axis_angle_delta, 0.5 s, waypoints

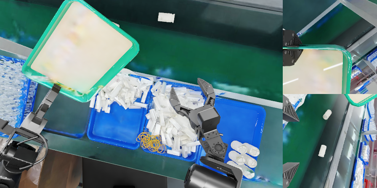R 491 -314 188, 78 28 -56, 33 -94 -2, 90. L 478 150 208, 81 -22 -55, 27 -69 67, 4. Camera 450 -203 871, 1 7 -100, -1 -100 -7

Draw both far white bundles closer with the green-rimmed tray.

right position: 3.4 3.8 5.7; rotation: 0.41 -0.63 0.66 8.0; gripper: 4.1
left position: 6.7 -5.1 3.1; rotation: 0.70 -0.55 -0.46 37.6; gripper: 0.0
